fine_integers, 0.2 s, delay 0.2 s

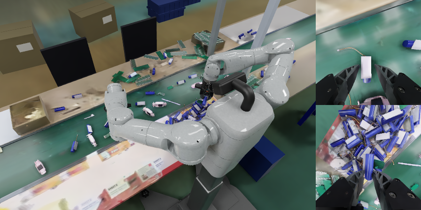R 329 -221 120, 1 -1 -100, 77 64 0, 21. L 585 248 14, 26 -10 -96, -36 -93 0, 40. Camera -264 496 1050, 56 -35 -75, -53 -85 0
32898,-22075,12036,13317,28327,-120,2051,58492,24779,1428,30111,-5551,4292,4042

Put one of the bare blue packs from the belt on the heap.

32884,-22077,12052,13332,28332,-125,0,58522,24792,1447,30115,-5550,4307,3629
